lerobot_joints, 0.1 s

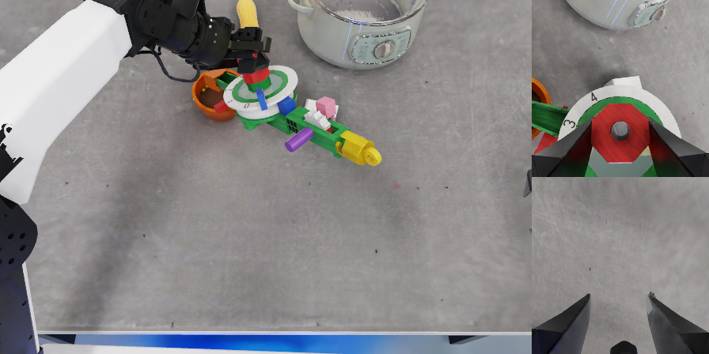R joints -17 64 58 -59 -4 65, 251 -364 158, 39 -7 -92, -91 -16 -38, 42. L joints -25 115 113 -48 21 -13, 458 26 204, 36 -57 -74, -40 -81 43, 40. Camera 4 -1 706, 46 0 -89, 3 -100 2
{"right_j1.pos": -16.7, "right_j2.pos": 63.6, "right_j3.pos": 58.5, "right_j4.pos": -58.9, "right_j5.pos": -3.7, "right_j6.pos": 65.4, "right_grip.pos": 48, "left_j1.pos": -25.3, "left_j2.pos": 115.2, "left_j3.pos": 112.9, "left_j4.pos": -47.8, "left_j5.pos": 21.3, "left_j6.pos": -13.4, "left_grip.pos": 45}

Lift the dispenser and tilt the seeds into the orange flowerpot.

{"right_j1.pos": -16.7, "right_j2.pos": 63.2, "right_j3.pos": 58.9, "right_j4.pos": -58.2, "right_j5.pos": -2.9, "right_j6.pos": 65.4, "right_grip.pos": 49, "left_j1.pos": -27.4, "left_j2.pos": 112.7, "left_j3.pos": 107.6, "left_j4.pos": -43.5, "left_j5.pos": 18.7, "left_j6.pos": -13.3, "left_grip.pos": 0}
